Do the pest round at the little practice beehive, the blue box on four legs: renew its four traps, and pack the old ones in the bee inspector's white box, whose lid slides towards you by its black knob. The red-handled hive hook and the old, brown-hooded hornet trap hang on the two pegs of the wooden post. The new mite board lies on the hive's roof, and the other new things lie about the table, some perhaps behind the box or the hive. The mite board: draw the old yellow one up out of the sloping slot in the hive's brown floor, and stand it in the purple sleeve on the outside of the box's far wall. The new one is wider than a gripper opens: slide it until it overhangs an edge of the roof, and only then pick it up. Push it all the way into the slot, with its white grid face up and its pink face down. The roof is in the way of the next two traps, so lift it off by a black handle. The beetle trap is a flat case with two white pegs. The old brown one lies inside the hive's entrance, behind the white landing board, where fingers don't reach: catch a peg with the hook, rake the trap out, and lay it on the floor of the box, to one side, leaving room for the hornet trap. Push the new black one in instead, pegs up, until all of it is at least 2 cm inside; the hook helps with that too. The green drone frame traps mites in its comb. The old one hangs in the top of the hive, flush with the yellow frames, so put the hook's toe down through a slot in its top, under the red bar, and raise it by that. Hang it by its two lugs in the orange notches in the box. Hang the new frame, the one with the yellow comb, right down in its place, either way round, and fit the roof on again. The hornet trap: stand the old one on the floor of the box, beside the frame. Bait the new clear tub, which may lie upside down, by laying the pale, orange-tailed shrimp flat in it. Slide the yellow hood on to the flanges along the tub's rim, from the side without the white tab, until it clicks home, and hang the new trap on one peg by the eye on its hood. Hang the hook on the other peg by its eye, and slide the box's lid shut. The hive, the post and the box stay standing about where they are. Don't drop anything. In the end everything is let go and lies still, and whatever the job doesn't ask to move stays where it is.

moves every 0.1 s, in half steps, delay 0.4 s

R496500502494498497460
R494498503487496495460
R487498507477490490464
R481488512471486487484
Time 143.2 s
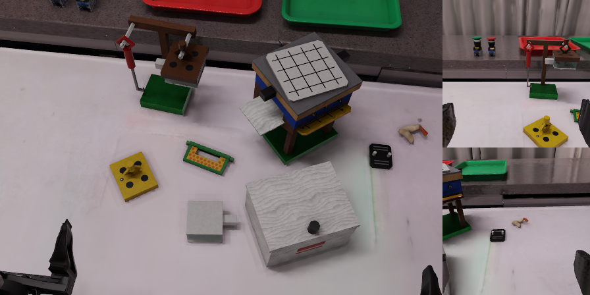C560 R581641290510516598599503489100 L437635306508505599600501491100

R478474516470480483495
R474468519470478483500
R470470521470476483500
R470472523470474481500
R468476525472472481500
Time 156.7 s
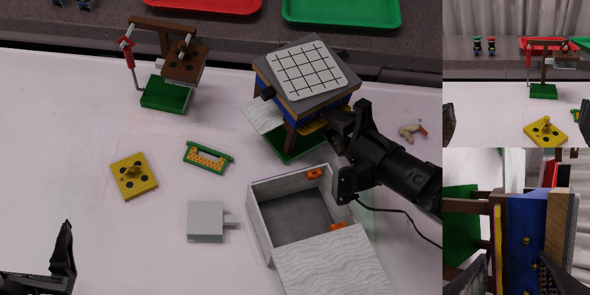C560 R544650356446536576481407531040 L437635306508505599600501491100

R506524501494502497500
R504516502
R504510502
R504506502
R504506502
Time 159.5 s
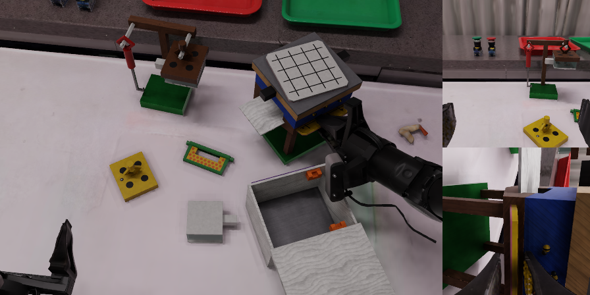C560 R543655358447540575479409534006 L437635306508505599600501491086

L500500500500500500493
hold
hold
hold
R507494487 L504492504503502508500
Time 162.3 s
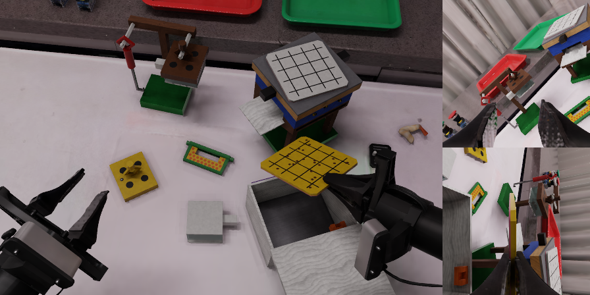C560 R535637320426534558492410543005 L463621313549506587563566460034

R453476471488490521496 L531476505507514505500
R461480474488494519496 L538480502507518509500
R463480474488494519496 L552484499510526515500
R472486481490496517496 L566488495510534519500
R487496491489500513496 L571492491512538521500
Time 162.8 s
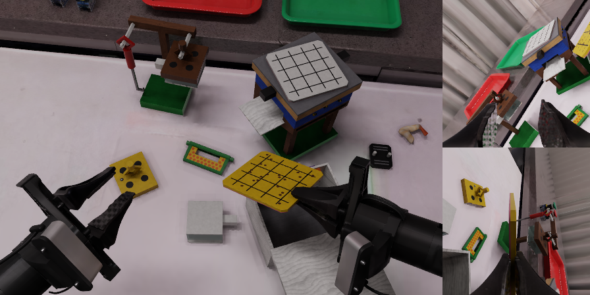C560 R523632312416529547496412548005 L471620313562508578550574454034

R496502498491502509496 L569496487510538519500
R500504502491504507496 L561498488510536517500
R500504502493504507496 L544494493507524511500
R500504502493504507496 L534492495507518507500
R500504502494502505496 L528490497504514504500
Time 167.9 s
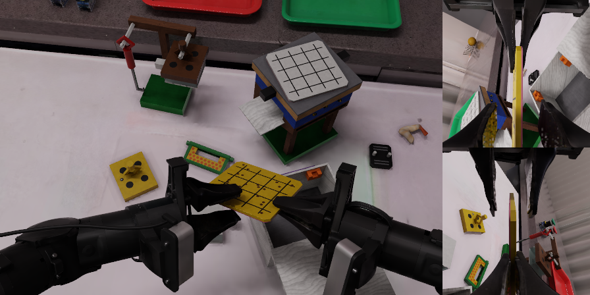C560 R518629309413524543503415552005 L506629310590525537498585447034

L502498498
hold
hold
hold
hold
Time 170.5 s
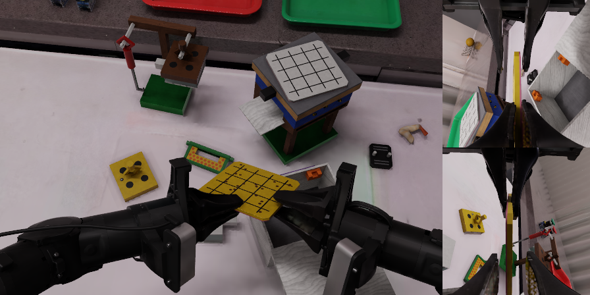C560 R518629309413523543503414552022 L507629309590526536497585448005

R550518501468524517500 L516510502490492505496
R541522510466528520500 L531502509485482510496
R540522516464530522500 L542494520479472512496
R540522518464530522500 L547482527473466513496
R542522522464532522500 L545476529471464511496
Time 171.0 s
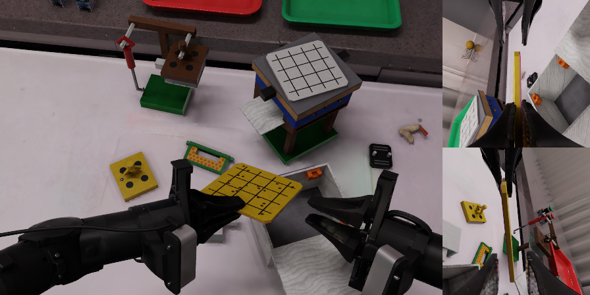C560 R530629306416523549513421560022 L508629308590526535496585447005

R545524524464534522500 L542476532469466511496
R547524523464534520500 L536480533469466511496
R547524523466534520500 L530490535467470513496
R544524522466534522500 L526498536467470513496
R544524520464534522500 L522508536470474517496
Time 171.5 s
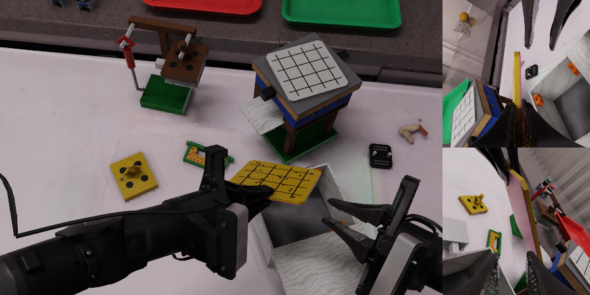C560 R536632308422524558534439571022 L518624313579538548504575434005

R546524519464534522500 L520512536470476517496
R546524521464534520500 L516516541472476517496
R546526519466534520500 L512520541469478515496
R546526519466534520500 L511526545470478517496
R546526517466534520500 L509530549470478517496
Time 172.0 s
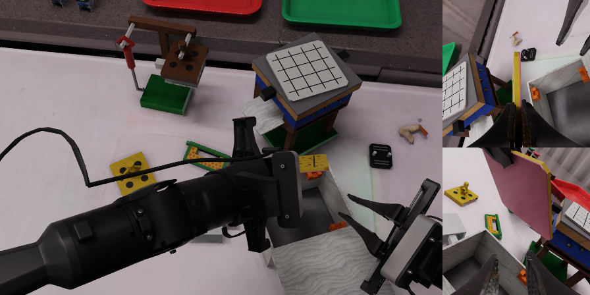C560 R544635312431528567556461573022 L525625320564557552515557419005

R546526517466532518500 L509534549472482517496
R544524518467530515500 L507534546473484515496
R534518515477522508500 L499518530483490512496
R529512513483518506500 L492508523487496507496
R528512513484516504500 L488502517488500503496
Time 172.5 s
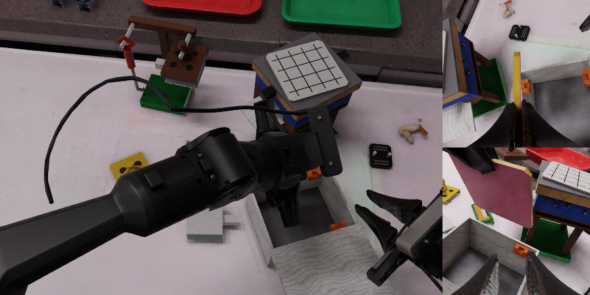C560 R551639315442534574575487565022 L530633329549575544525536410005

R523510510488512501500 L484498518488502499496
R519508508494508499500 L481498514488504499496
R515508507496506496500 L483490508494504501496
R513506507498504496500 L486482501
R513506507498504496500 L486478497
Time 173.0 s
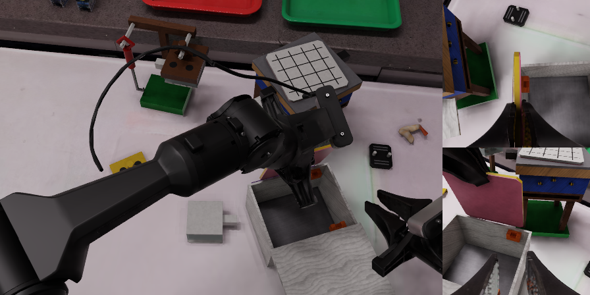C560 R555641316447539575582500558022 L532640334545582535530523408005

R513506507498504496500 L487478495504504502496
R511506507 L487478495
R509506505 L487478495
R504504502 L489488495502504504496
R502502502 L494498497
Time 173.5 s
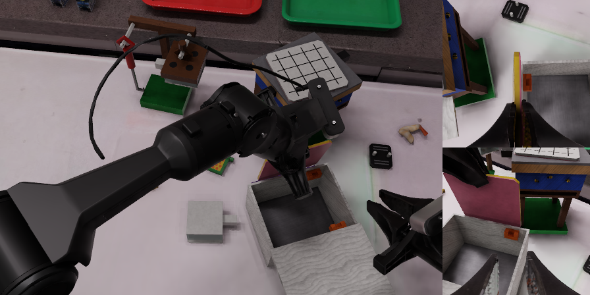C560 R556641317448540576582500557022 L531642336546583532530519407005

L496508500500502502496
L498512502498500502496
L498518502
L500522502496500504496
L500526502
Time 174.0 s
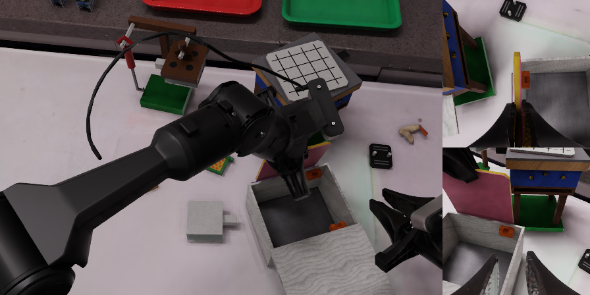C560 R557641317449541576583500556022 L531641335545584531529519406005

L500520502
L498512500
L498508500
L498506500
L498506500
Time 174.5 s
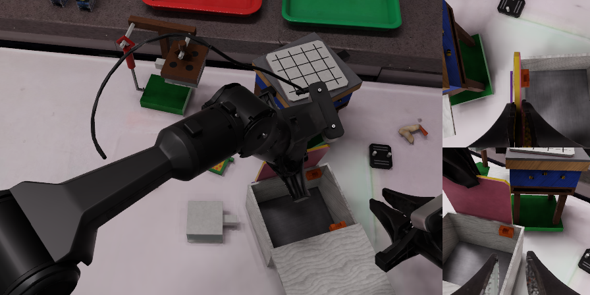C560 R557642317449541576583500556022 L531644335544585530528518406005

L498506500
L498506500
L498506500
L500504500
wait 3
L500504502496500498496
L500506504494498497496
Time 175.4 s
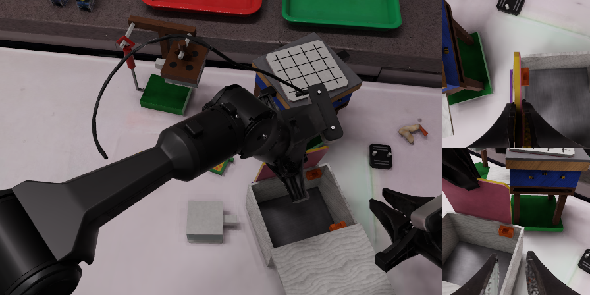C560 R557642317449541576583500556022 L531644335544585530528518406005

L501506506493498495496
L503504506495500494496
L504500504
L502498502
hold
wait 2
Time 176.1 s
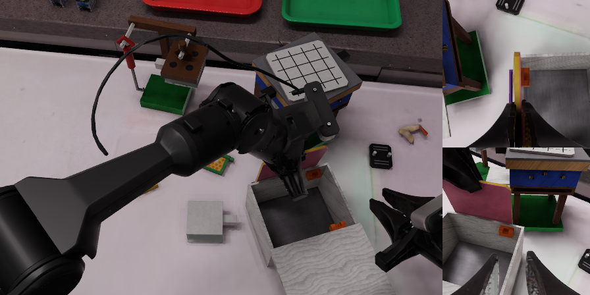C560 R557642317449541576583500556022 L531646336545585527529514405005

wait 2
L502502502
L504506502498500500496
L504506502
L504504502
hold
L504496500
L504496500
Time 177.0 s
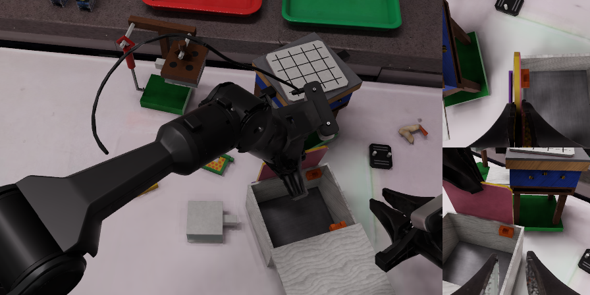C560 R557642317449541576583500556022 L531647336546585526529514405005

L504496500
L502496500
hold
hold
hold
hold
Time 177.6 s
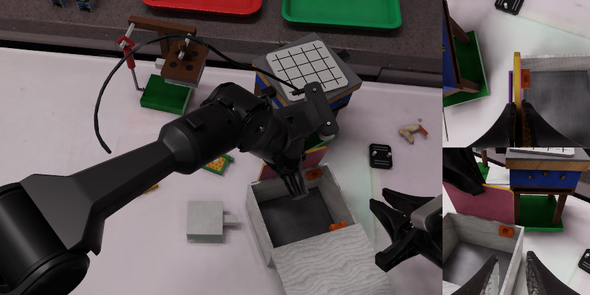C560 R557642317449541576583500556022 L531647337546585526529513405005

L498510500496500502496
L498518500494500503496
L496522502490500499496
L494522505487500495496
L494530503487500495496
L494536501492500497496
L496538498492500499496
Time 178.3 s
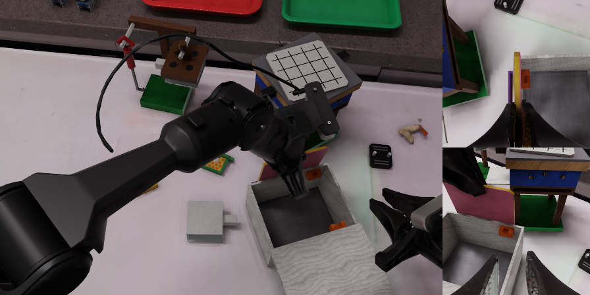C560 R557642317449541576583500556022 L531648337546586524529512405005

L496532498
L498528498
L498526498
L498526498
L498528498
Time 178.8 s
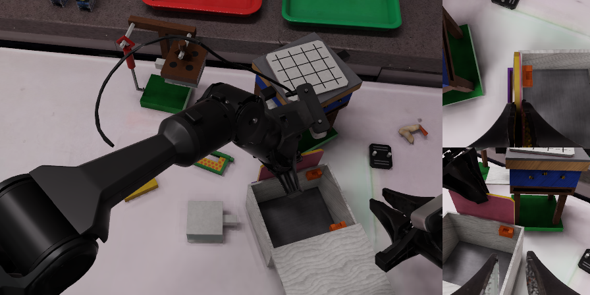C560 R557642317449541576583500556022 L531653338548586520529506404005

L498528498
L498524498
L498518498
L498512498
L498508496
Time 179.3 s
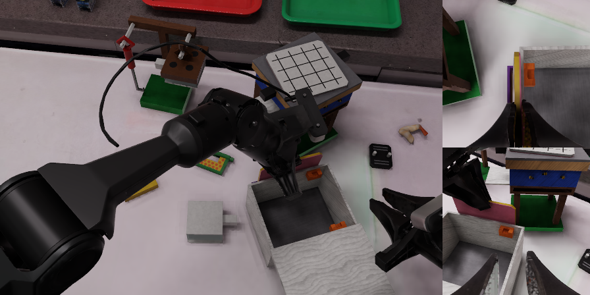C560 R557642317449541576583500556022 L531657339548586519529505404005

L496508496
L496508496
L498506496
L498504496
L498504498
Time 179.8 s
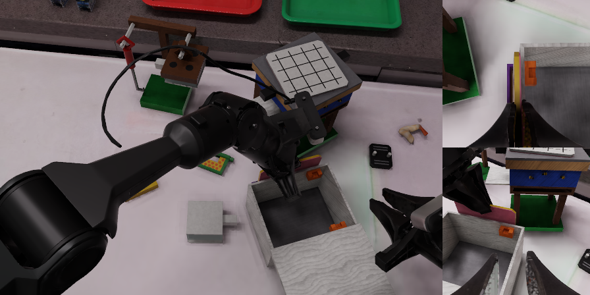C560 R557642317449541576583500556022 L531658339548586519529505404005

L498504498
L498504498
L498502498
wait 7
R500500500500500500518 L498502498498500500522
R500500500500500500518 L498502498500500498522
R500500500500500500509 L500500498500500498516
L504492504
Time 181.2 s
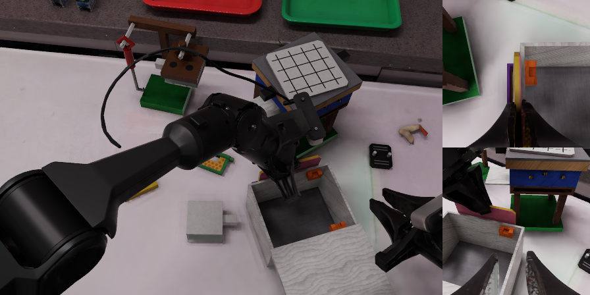C560 R557642317449541576583500556022 L531658339548585519529505404005

L507486507
L505488508
L505488508
R498500504505500493500 L494472503
R497500508509498487500 L483456496
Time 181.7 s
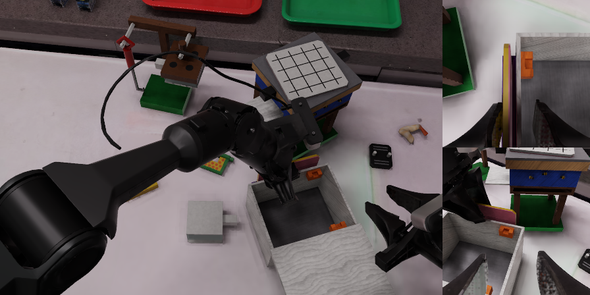C560 R557642317449541576583500556039 L530660337547587517529503404026

R493498515516496480500 L479436506501498494500
R492496519518496478500 L476428517499494492500
R492496519520496476500 L478430522497494492500
R492494521520498476500 L488430535499492486500
R492492521520496476500 L497432545498490484500
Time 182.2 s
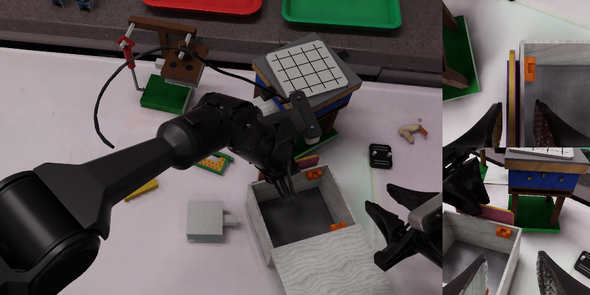C560 R556642318451541577582493556039 L529654338550585519530504405026

R490492521522496476500 L502432554498488480500
R491492515516496482500 L502456538499492486500
R491490515516496482500 L509472543497492486500
R490488515518496482500 L514478553494490484500
R488484519524494477500 L519470566496488480500
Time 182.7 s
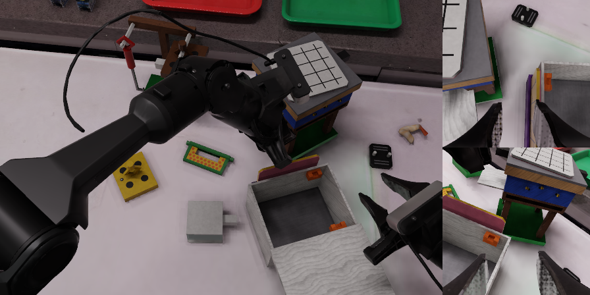C560 R555641322455539580578472557039 L527639348556579524536503407026

R489484513518494484500 L513478547496490484500
R489484513520494482500 L517480550496490484500
R486482516522494482500 L524480558496488480500
R484480520526492477500 L529478571496486476500
R484478522528492475500 L530478579497484472500
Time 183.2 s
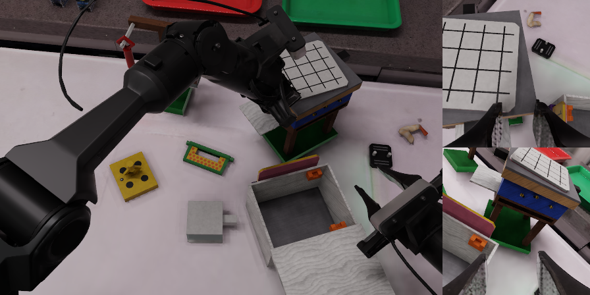C560 R554641326459536584571455554039 L528632359563572529543499410026

R482474522529492473500 L535478581499484472500
R482468522532492475500 L534478573499486472500
R481466526535492470500 L530486559499486474500
R481464530539492468500 L527494547498488478500
R479464532540490464500 L519490528498492484500
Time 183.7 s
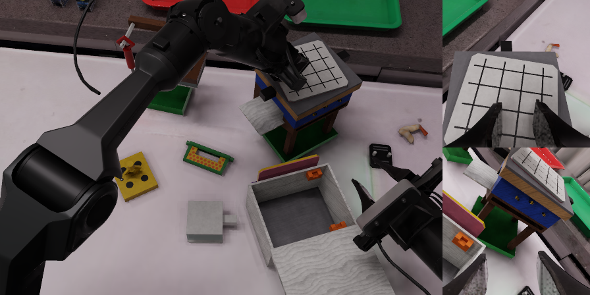C560 R554642329463535586561439550039 L534630374569563535550494414026

R481464534542490461500 L511482513501494488500
R479462534544490459500 L504476502501498492500
R477460533544488459500 L504472500503498492500
R477458533544488459500 L502472500503498492500
R477456531544488461500 L502472500503498492500
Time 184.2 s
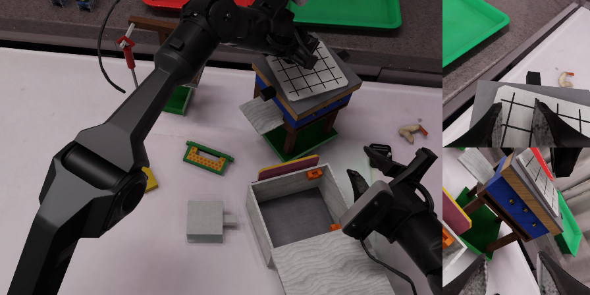C560 R552643335468530590542419542039 L538633384572557539555487417026

R475456531544488461500 L502472500503498494500
R477454529542488463500 L500476500
R478452518536488474500 L500484500
R479450514532490481500 L500490500
R479452510531490485500
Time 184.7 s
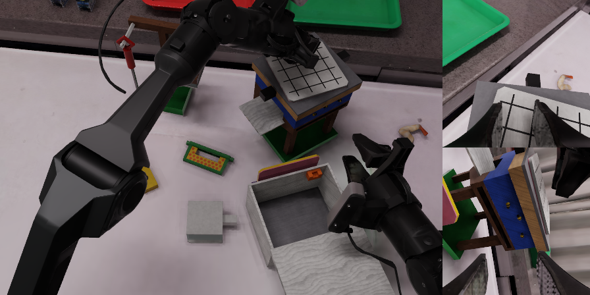C560 R551644341471523593514405528039 L539631384573555539555485418026

R479450508527490491500
R480450502524490496500
R482448500520492500500
R482450498520492502500
R482450498520492502500
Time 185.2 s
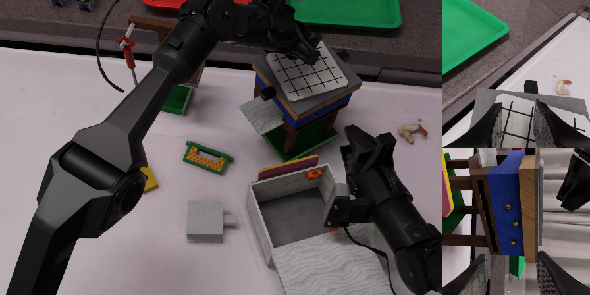C560 R550645345471519594497402519039 L539630384574554540555486418026

R482450498520492502500
R484458498516492502500 L500506500498500502500
R488468497512494501500 L500512500
R492478497508494501500 L500518498496502504500
R496488498 L500528498494502505500
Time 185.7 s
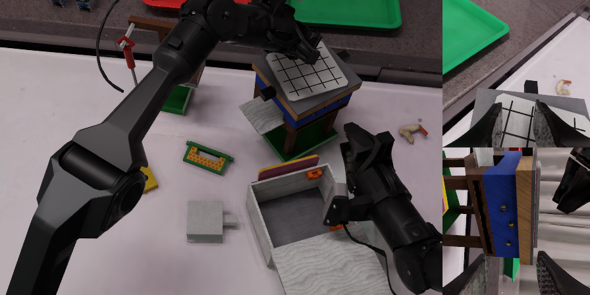C560 R550643346471515594497401515039 L539630384574554540555486418026

R498494498 L500528498494502505500
L500526500496502504500
L500526500494502505500
L500526500494500505500
L500524498494500505500
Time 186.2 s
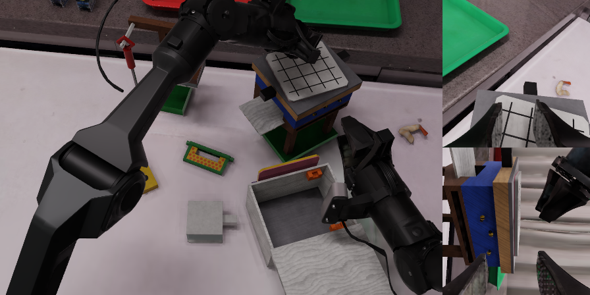C560 R547639345467510594497400509039 L539629384574554540555486418026

L498522500
L498520500
L500518498
L500510498
hold
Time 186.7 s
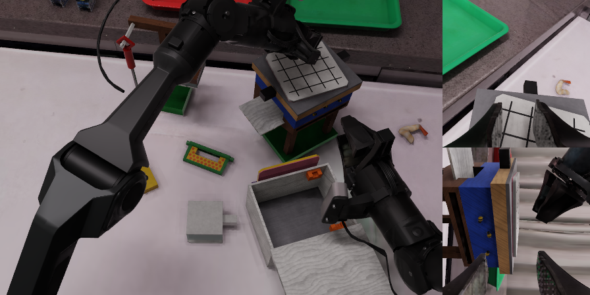C560 R547638345467509594497400509039 L539630384574554540555486418026

hold
hold
hold
L500496500
L500494500
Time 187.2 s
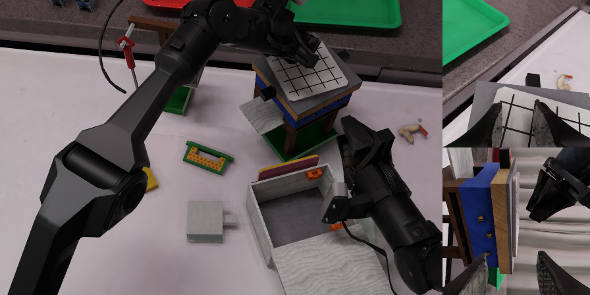C560 R547638345467509594497400509039 L539633383573557539555485418026

L500494500
L500494500502500500540
L500496500502500500540
L500496500502500500534
L500496502502500500514
